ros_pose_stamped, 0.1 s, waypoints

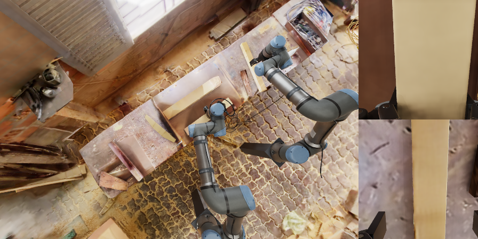R 618 -714 78, 0 0 -100, 38 92 0, 88. L 569 -163 66, 0 0 -100, -99 11 0, 57. Camera 588 119 1370, 8 -8 -99, -67 -74 0
right_pose: {position: {x: 0.6180, y: -0.7142, z: 0.0778}, orientation: {x: 0.196, y: 0.981, z: 0.000, w: 0.000}}
right_gripper: {position: 0.0876}
left_pose: {position: {x: 0.5688, y: -0.1634, z: 0.0663}, orientation: {x: 0.666, y: -0.746, z: 0.002, w: 0.000}}
left_gripper: {position: 0.0574}

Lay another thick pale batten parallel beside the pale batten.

right_pose: {position: {x: 0.6172, y: -0.7153, z: 0.0773}, orientation: {x: 0.197, y: 0.980, z: 0.000, w: -0.001}}
right_gripper: {position: 0.0875}
left_pose: {position: {x: 0.5678, y: -0.1649, z: 0.0625}, orientation: {x: 0.663, y: -0.748, z: -0.002, w: 0.000}}
left_gripper: {position: 0.0175}
